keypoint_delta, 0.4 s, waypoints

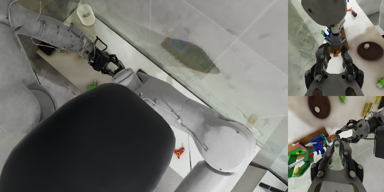R -95 831 228, -22 91 35, -55 -42 73, 15. L -106 891 270, 80 28 -53, -60 41 -69, 34. Camera 994, 0 98 18, 100 0 0

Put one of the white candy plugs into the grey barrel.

R505507501491496503497499497 L500500500519487523480514477
